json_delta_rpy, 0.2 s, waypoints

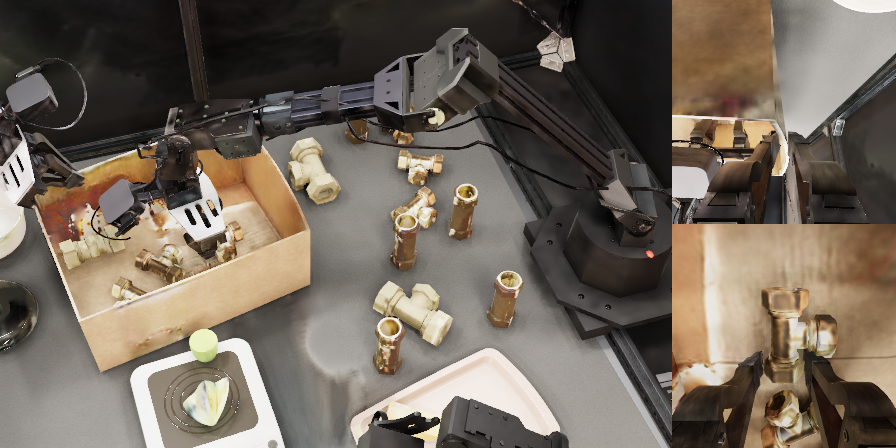R 196 51 18, 0 0 -100, -98 -17 0, 31. L 271 194 123, 14 -67 -73, 98 19 1, 6. Camera -609 108 1022, 61 -19 -77, -29 -96 0

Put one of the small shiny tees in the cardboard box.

{"right": {"position": {"x": 0.9, "y": -0.3, "z": -0.1}, "grip": 0.85}, "left": {"position": {"x": -0.9, "y": 3.3, "z": -6.0}, "rotation": {"roll": 1.2, "pitch": 0.4, "yaw": -0.6}, "grip": 0.00}}
